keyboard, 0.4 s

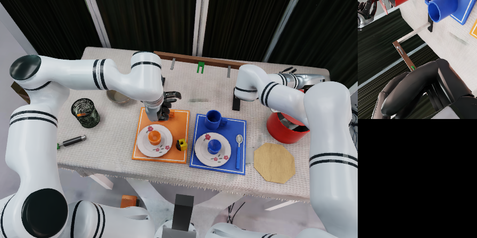R 420 662 413, 11 98 -14, 78 1 62, 23, tips -21 101 112, -40 121 135, -37 79 86, -44 88 62, -63 86 55. L -2 619 405, 74 34 59, -53 83 19, 26, tips 4 94 113, 25 117 141, 24 83 82, 40 84 70, 57 81 61. Camera 834, 0 88 47, 100 0 0

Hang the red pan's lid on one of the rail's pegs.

R> a32 r7 w6 i8 e10 j9 x23 L> z5
